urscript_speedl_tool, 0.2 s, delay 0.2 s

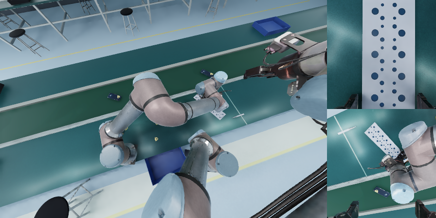R 392 327 287, 8 86 50, -100 6 6, 88. L 345 770 406, 0 100 0, -75 0 -66, 88. Camera 778, -3 92 39, 100 3 0

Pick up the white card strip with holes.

speedl(in_tool([0.000, 0.000, 0.000, 0.00, 0.00, 0.00]), a=5) # right
rq_move(0) # right
speedl(in_tool([0.000, 0.000, 0.000, 0.00, 0.00, 0.00]), a=5) # left
rq_move(0) # left
